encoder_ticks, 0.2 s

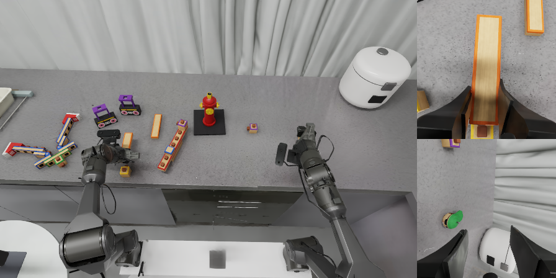R joints 9 55 -50 -29 29 -61, 321 -289 200, 89 -9 -45, 45 4 89, 50. L joints 14 70 -52 -11 46 19, 300 340 74, 52 2 -86, 2 -100 -1, 31. Camera -145 11 870, 55 1 -83, 3 -100 0
2153,2674,1482,1722,2379,1350,50,2210,2841,1456,1921,2572,2262,31

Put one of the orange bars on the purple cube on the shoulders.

2153,2674,1482,1722,2379,1350,51,2211,2840,1455,1926,2569,2263,0
